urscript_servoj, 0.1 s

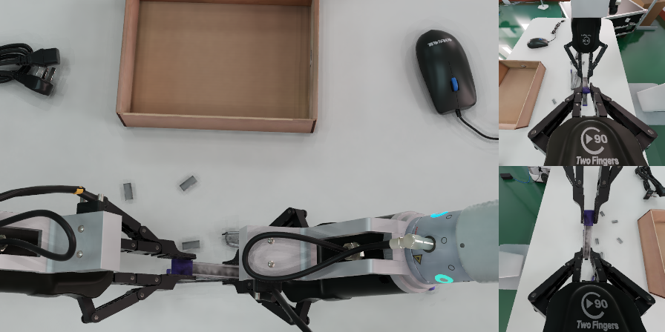R joints 91 -54 -80 77 -70 -58 27, 375 23 69, 0 67 -74, 100 0 0, 16. L joints -99 41 93 -60 38 71 5, 375 72 128, -1 -77 -64, -100 0 2, 17. Camera 299 -2 847, 25 1 -97, 0 -100 -1
servoj([1.5888, -0.9377, -1.3990, 1.3445, -1.2247, -1.0071, 0.4700]) # right
rq_move(213) # right
servoj([-1.7291, 0.7145, 1.6201, -1.0443, 0.6697, 1.2384, 0.0951]) # left
rq_move(210) # left

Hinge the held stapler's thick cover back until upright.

rq_move(255) # right
servoj([-1.7730, 0.7185, 1.6313, -1.1427, 0.6901, 1.1785, 0.0067]) # left
rq_move(218) # left
